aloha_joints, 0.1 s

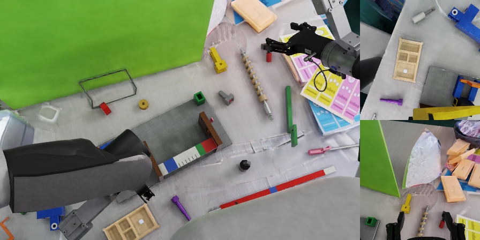R joints -5 14 25 -115 -12 52 50, 470 -320 255, 79 23 -57, 26 -96 -2, 70. L joints -103 33 131 -122 62 -51 -30, 246 117 167, 0 0 -100, 91 42 0, 28. Camera 117 64 928, 32 -11 -94, -32 -95 0
[-1.798, 0.575, 2.280, -2.131, 1.085, -0.884, -0.529, 0.40, -0.088, 0.243, 0.434, -2.015, -0.208, 0.902, 0.877, 1.00]

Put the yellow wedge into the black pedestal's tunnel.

[-1.734, 0.499, 2.282, -2.130, 1.108, -0.846, -0.565, 0.00, -0.088, 0.243, 0.434, -2.015, -0.208, 0.902, 0.877, 1.00]
